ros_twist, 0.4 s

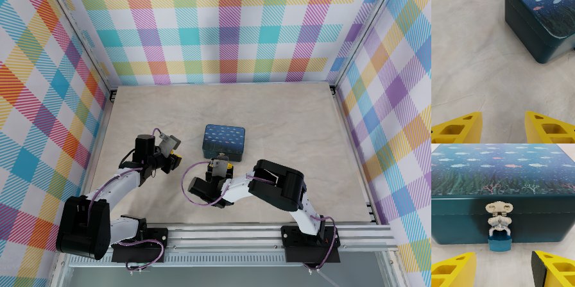R 276 6 44, 92 -14 -37, -15 -99 2, 45. L 298 191 98, 58 -45 -68, -61 -79 0, 34. Camera -165 9 966, 51 2 -86, -1 -100 -3

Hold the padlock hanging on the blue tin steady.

right_twist: {linear: {x: 0.036, y: -0.006, z: -0.035}, angular: {x: 0.01, y: 0.00, z: 0.00}}
right_gripper: {position: 0.042}
left_twist: {linear: {x: 0.000, y: 0.000, z: 0.000}, angular: {x: 0.00, y: 0.00, z: 0.00}}
left_gripper: {position: 0.033}
